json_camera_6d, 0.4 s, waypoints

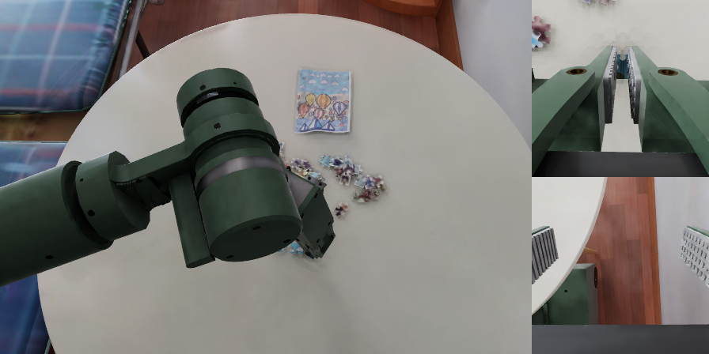R 414 192 407, 8 11 99, 99 11 -9, 85. L 66 97 580, 29 43 86, 76 43 -48, 8. Camera 604, -6 -42 -91
{"right": {"position": [0.414, 0.192, 0.407], "rotation": [0.120, -0.988, 0.101, 0.990, 0.111, -0.092], "gripper": 0.085}, "left": {"position": [0.066, 0.097, 0.580], "rotation": [0.574, -0.794, 0.201, 0.765, 0.432, -0.478], "gripper": 0.008}}

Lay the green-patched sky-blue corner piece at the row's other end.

{"right": {"position": [0.414, 0.192, 0.407], "rotation": [0.120, -0.988, 0.101, 0.990, 0.111, -0.092], "gripper": 0.085}, "left": {"position": [0.066, 0.097, 0.579], "rotation": [0.215, -0.901, 0.376, 0.931, 0.072, -0.358], "gripper": 0.006}}
